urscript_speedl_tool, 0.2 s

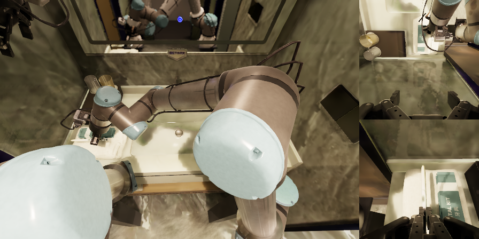R -366 624 348, -48 88 -2, -4 0 100, 8. L -433 228 413, -37 93 -1, 5 0 -100, 88. Camera 751, 2 80 60, 100 -2 0

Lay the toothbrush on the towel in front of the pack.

speedl(in_tool([-0.016, -0.002, 0.029, 0.00, 0.00, 0.00]), a=5) # right
rq_move(255) # right
speedl(in_tool([0.000, 0.000, 0.000, 0.00, 0.00, 0.00]), a=5) # left
rq_move(0) # left
